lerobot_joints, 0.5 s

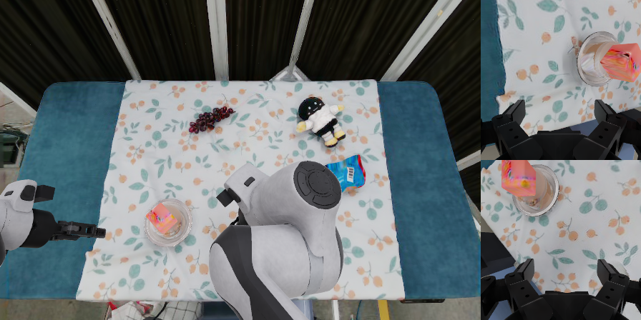R joints 34 -13 -3 -152 28 144 -85, 352 14 197, -4 31 -95, 76 -61 -23, 78. L joints 4 -20 31 -160 -16 130 -6, 304 369 161, 3 -41 -91, 8 -91 41, 85. Camera 253 5 865, 36 2 -93, 7 -100 0
{"right_j1.pos": 34.2, "right_j2.pos": -13.1, "right_j3.pos": -2.6, "right_j4.pos": -152.2, "right_j5.pos": 27.7, "right_j6.pos": 143.7, "right_j7.pos": -84.5, "right_grip.pos": 92, "left_j1.pos": 3.8, "left_j2.pos": -19.6, "left_j3.pos": 30.8, "left_j4.pos": -159.5, "left_j5.pos": -15.5, "left_j6.pos": 129.7, "left_j7.pos": -6.5, "left_grip.pos": 100}

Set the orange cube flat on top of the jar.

{"right_j1.pos": 34.3, "right_j2.pos": -14.3, "right_j3.pos": -4.4, "right_j4.pos": -153.5, "right_j5.pos": 29.9, "right_j6.pos": 144.0, "right_j7.pos": -88.6, "right_grip.pos": 92, "left_j1.pos": 3.8, "left_j2.pos": -19.6, "left_j3.pos": 30.8, "left_j4.pos": -159.6, "left_j5.pos": -15.5, "left_j6.pos": 129.7, "left_j7.pos": -6.5, "left_grip.pos": 100}
